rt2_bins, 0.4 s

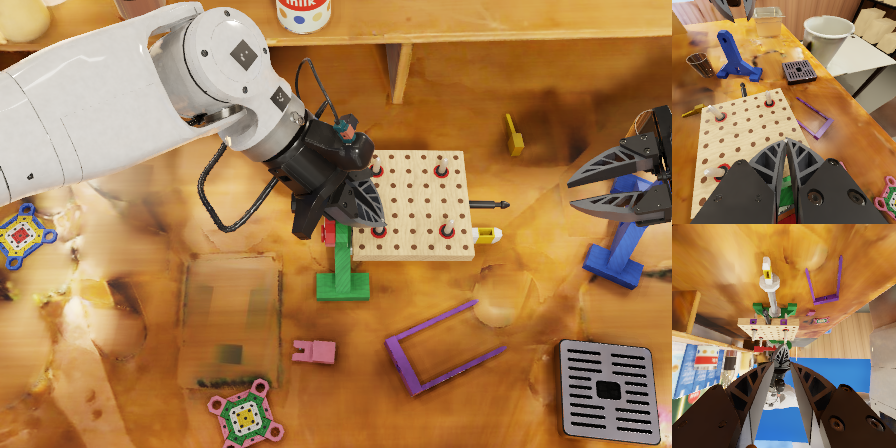R 380 -229 225, 4 89 -45, -100 3 -2, 21. L 382 -16 160, -25 -62 -74, -93 36 2, 7. Camera 94 39 784, 42 -1 -91, -4 -100 0

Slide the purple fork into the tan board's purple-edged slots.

0 128 128 128 128 128 128 191 128 128 128 127 128 128 191
